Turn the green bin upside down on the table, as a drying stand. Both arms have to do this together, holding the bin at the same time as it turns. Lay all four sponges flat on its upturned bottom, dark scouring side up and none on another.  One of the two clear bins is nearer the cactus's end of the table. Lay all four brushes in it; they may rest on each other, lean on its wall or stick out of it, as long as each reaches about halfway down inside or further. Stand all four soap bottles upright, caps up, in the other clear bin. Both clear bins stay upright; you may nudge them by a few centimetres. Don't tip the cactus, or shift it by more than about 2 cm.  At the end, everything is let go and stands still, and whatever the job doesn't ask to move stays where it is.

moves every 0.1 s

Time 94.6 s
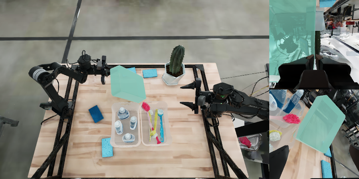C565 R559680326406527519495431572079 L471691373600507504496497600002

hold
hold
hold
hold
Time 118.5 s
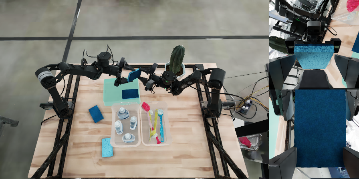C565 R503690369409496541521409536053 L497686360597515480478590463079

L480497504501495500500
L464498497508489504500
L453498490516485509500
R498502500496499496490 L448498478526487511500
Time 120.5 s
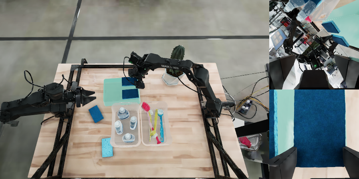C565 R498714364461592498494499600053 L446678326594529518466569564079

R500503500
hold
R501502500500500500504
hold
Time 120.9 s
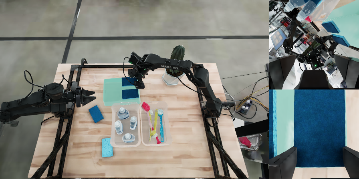C565 R498714364461592498494499600053 L446678326594529518466569564079

R501501500500500500490
hold
hold
R500501500500500500521 L500502490503505502500
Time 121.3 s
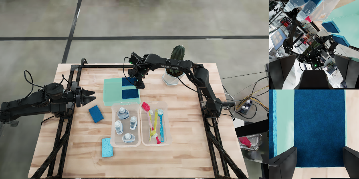C565 R498714364461592498494499600055 L446678325594530517466569564079

R500501500500500500521 L501503481506510504500
R501499500500500500515 L503505465512520508500
L504506455517528510500
R502490500 L504509447522533512500
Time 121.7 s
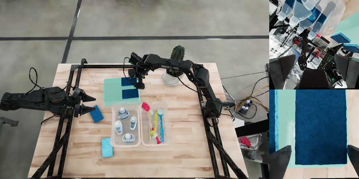C565 R498714364461592498494500600072 L447680311592539496482552583079

R504481499 L505511445525534512500
R516469492503500500500 L505512444528535512500
R527462485506500500500 L506512447529534511500
R541465476506499499500 L506514449531534511500
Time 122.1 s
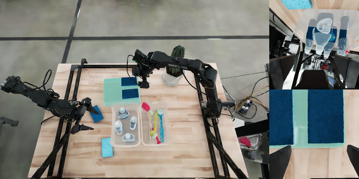C565 R506702360462592502494495600072 L450684288576560474521516597079

R549471471505499498500 L506515451532533511500
R555481466504498497500 L507516452532533511500
R557487464503497497500 L507518454533533512500
R557493463502496497506 L508519457533534512500
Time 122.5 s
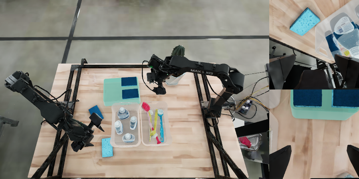C565 R528694347465594506490490599073 L453692269550584478563482576079

R557495463502496498506 L508520459533534513500
R556497463503494499505 L509524462532533516500
R556498464504493499500 L509526464532532518500
R548499468504492501500 L508533472529527520500
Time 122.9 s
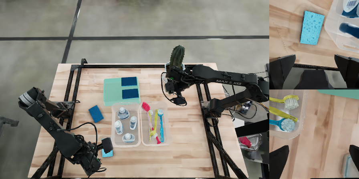C565 R550692332466594506481487597079 L456703253523597502593477529079

R541499472504492502500 L508538479526522522500
R528498481503494502500 L507540493519511520500
R518499488503496502500 L505539504514502517500
R508498495 L503530506508499510500
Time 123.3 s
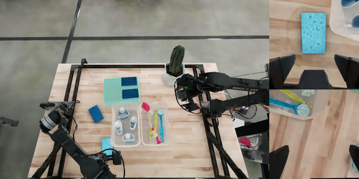C565 R561692325464593507474482595079 L459719251500597525599497512079

R503499498 L501520504504499505500
L499509502
L500503500
hold
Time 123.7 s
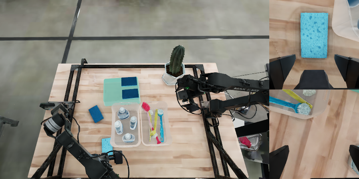C565 R561692325463593508473482595079 L459723252497596527599499513079

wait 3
L500510500
L499519501
L499519501
L500513500
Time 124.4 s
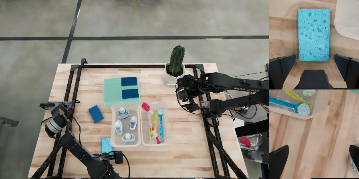C565 R561692325463593508474481595079 L459729252497596526599499513079

L500507501500500500467
L500504501500500500467
L500501500500500500478
L500501500500500500494
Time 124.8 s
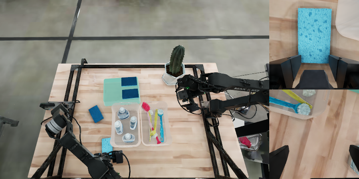C565 R561692325463593508474481595079 L459730252497596527599499513052

L500501500500500500495
L499500500500500500495
R490497501502495503500 L498489499500501500505
R480496502504489506500 L496479498499502499500
R461492504509480513500 L486462493495510494500
R447488505512474518500 L476451489492518490500
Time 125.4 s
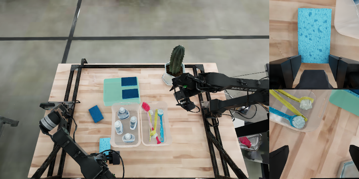C565 R550690326450587507460470586079 L455719251504597523600495504052

R438487506516471521500 L474449498489520486500
R436487506517470522500 L478452509487518484500
R436486505519471523500 L486458527485513481500
R436486506520472524500 L490461539483511479500
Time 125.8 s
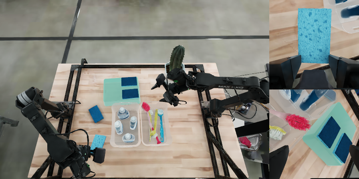C565 R524685329425566498444438555079 L447700256529596500594471485052

R437488505521473526500 L497466551484506477500
R438488504521473527500 L501470556485502475500
R439488502523474529500 L504474558489497473500
R440488501524476531500 L506476559492495472500
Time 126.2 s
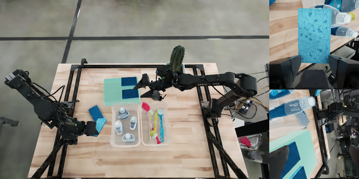C565 R498681330409536481462409513079 L448688279561578483578438492052

R442489499524477533500 L509478559498493471500
R444490498523478534500 L510479559502491469500
R451493495520481532500 L514482554511493469500
R457494493518483529500 L518484550519493469500
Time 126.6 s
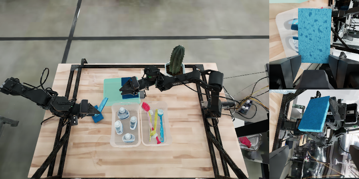C565 R476677329409502459507402481079 L452680301589546494546411492052

R465496491513487521500 L523490536522496476500
R470496490509490514500 L526497524521498483500
R480497491504494507500 L522500512512499491500
R487499493501496503500 L517504505505499497500
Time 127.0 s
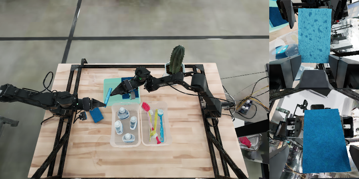C565 R465676326415491448527407473079 L461678310597525505525407472052

R494500496500499500467 L509502501
R497501498500500500467 L503501500
R499501500500500500478 L500502500
R500501501500500500493
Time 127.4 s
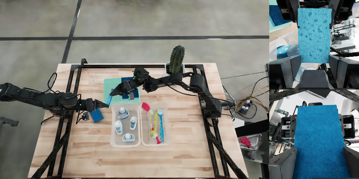C565 R464676325416491447527408473053 L463680310596527506528408472052

R500500500500500500494
R500502500500500499494
R500501500500500500504
hold
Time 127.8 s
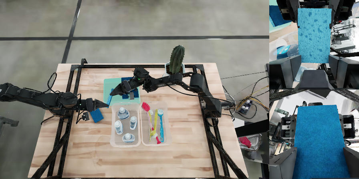C565 R464676325416491447527408473053 L463680310596527506528408472052

hold
hold
hold
L500500499499500500528
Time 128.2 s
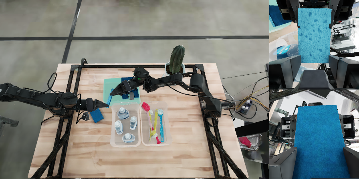C565 R464676325416491447527408473053 L463680310596527506528408472056

L500500499500500500528
L499499500500500500520
hold
R499501507493501495500 L491498500499500500500
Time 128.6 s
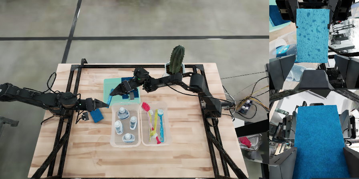C565 R464677325416491447526407474053 L462679310596526505527408472079

R499503513487502491500 L482496499498501500500
R498506525474505482500 L476497500484499503500
R497510534465508476500 L473496501470495504500
R496512540460512472500 L475499502456490503500
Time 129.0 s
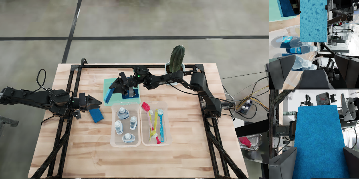C565 R463680335409496458499401510053 L453677310595530502530405500079

R495514542460515471500 L479503504449486501500
R494515541461519470500 L486504505452486499500
R494518540463522469500 L490506503458488499500
R496522535465523468500 L494505502472491500500
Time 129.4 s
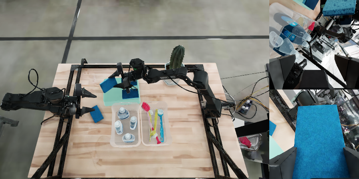C565 R462688351404522482472427562053 L448677312596528501522424561079

R498527531465524468500 L497504502481494500500
R500530524466524470500 L499502501491498500500
R501534518467523471500
R502532513471520475500
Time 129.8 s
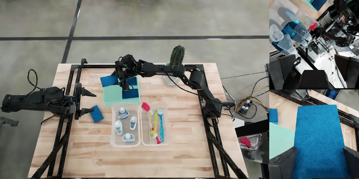C565 R463701360417556495478475594053 L447677313596528501520432570079

R502530510475518479500
R501528506483514486500
R501527505488511490500
R500521503494505495500
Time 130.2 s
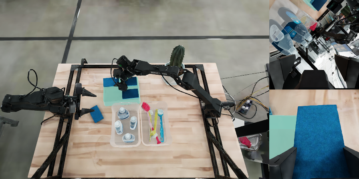C565 R464712362429570496494499600053 L447677313596528501520432570079

R500513501498502498500
R500507500
R500502500
R500502500
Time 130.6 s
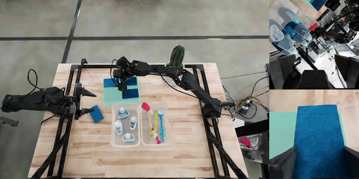C565 R464714362429570496494500600053 L447677313596528501520432570079

R500502500
R501501500500500500521 L499503501493496504500
R501501500500500500521 L498506503486492507500
R501501501500500500514 L497512504473485512500
